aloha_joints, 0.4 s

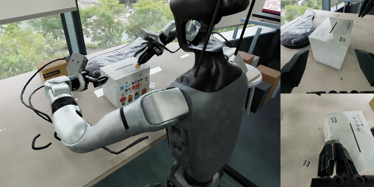R joints -64 -57 23 -13 37 55 59, 306 -52 191, 19 75 -63, 98 -19 8, 2. L joints -48 61 -20 15 -49 19 -62, 348 114 176, 34 -90 -26, -93 -36 1, 81. Camera -209 359 537, 62 -50 -60, -62 -78 0
[-0.840, 1.072, -0.351, 0.269, -0.859, 0.334, -1.077, 0.99, -1.114, -1.001, 0.400, -0.227, 0.644, 0.964, 1.032, 0.02]

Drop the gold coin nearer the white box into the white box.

[-0.840, 1.072, -0.351, 0.269, -0.859, 0.334, -1.077, 1.00, -1.497, -0.664, 0.684, 0.839, 0.318, 0.252, 1.444, 0.00]
